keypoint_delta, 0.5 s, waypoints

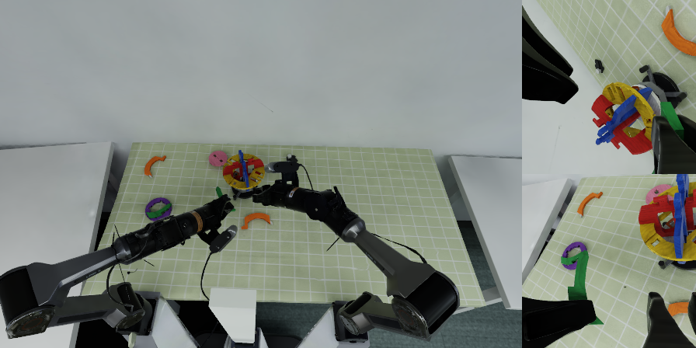R 15 708 414, -59 63 50, 80 44 40, 22. L -76 738 375, 52 61 60, -58 77 -28, 7. Camera 944, 2 83 55, 100 -2 0

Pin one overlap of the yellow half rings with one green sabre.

R545580508514457558525422574 L505499546531471503497484514
